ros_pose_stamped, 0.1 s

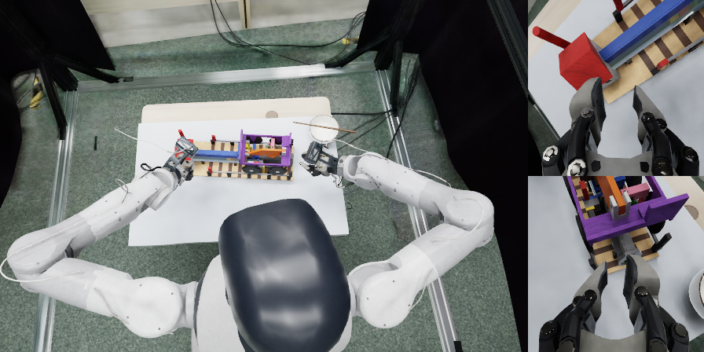R 452 -148 123, 39 77 -51, 90 -44 2, 18. L 463 254 129, 62 -28 -73, -61 -76 -22, 32. Camera 9 16 1235, 33 -2 -94, -5 -100 0
right_pose: {position: {x: 0.4516, y: -0.1478, z: 0.1234}, orientation: {x: -0.735, y: -0.464, z: -0.424, w: 0.254}}
right_gripper: {position: 0.0177}
left_pose: {position: {x: 0.4627, y: 0.2535, z: 0.1292}, orientation: {x: 0.864, y: -0.345, z: 0.366, w: 0.017}}
left_gripper: {position: 0.0317}

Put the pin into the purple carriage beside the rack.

right_pose: {position: {x: 0.4516, y: -0.1478, z: 0.1233}, orientation: {x: -0.735, y: -0.464, z: -0.424, w: 0.254}}
left_pose: {position: {x: 0.4635, y: 0.2750, z: 0.1201}, orientation: {x: 0.899, y: -0.280, z: 0.336, w: 0.022}}
left_gripper: {position: 0.0323}
